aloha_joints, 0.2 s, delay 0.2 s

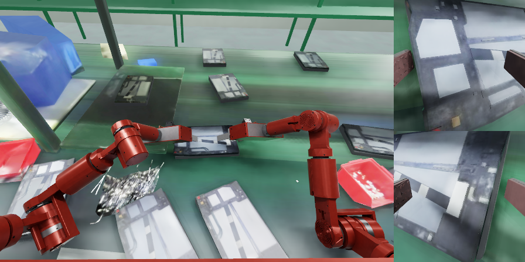R joints 138 -95 -89 -78 24 93 -2, 596 -133 43, 48 49 -73, 32 -87 -37, 94. L joints -123 -96 147 -96 -8 78 -59, 591 46 39, 54 -42 -73, -21 -91 36, 94. Torso joints 528. Base. Head 0 45. Camera 108 0 569, 71 -1 -71, 0 -100 0
[-2.151, -1.674, 2.569, -1.669, -0.131, 1.361, -1.024, 1.00, 2.413, -1.658, -1.551, -1.365, 0.420, 1.617, -0.038, 1.00, 0.528, 0.000, 0.000, 0.000, 0.000, 0.784]

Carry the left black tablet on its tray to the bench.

[-2.152, -1.681, 2.568, -1.658, -0.133, 1.355, -1.023, 1.00, 2.414, -1.657, -1.583, -1.360, 0.425, 1.602, -0.010, 1.00, 0.528, 0.000, 0.000, 0.001, 0.000, 0.781]
